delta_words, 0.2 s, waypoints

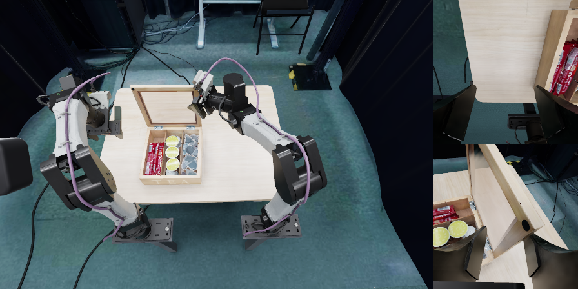R -84 628 542, -87 19 45, 41 -20 89, 55. L -395 697 436, -1 94 33, 100 0 5, 87. Camera 866, 0 87 50, 100 0 0

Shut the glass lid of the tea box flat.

R right 5 up 1 near 51 tipaway 12 ccw 6 tipright 6 close 4 L right 0 tipaway 0 open 1
